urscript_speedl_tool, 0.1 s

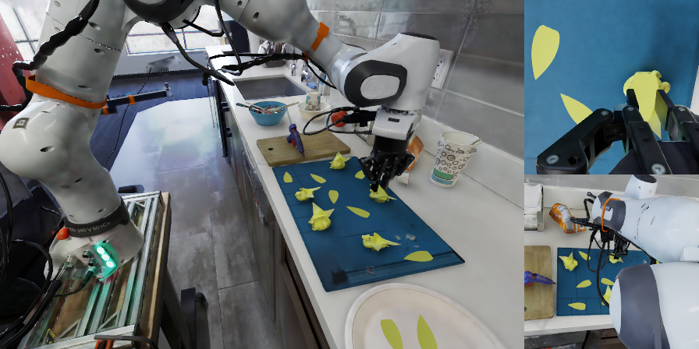R 289 402 539, 0 100 1, 98 0 18, 24. Camera 451, -2 55 83, 100 4 0

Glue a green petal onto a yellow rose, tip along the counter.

speedl(in_tool([0.000, 0.000, 0.000, 0.00, 0.00, 0.00]), a=5)
rq_move(255)
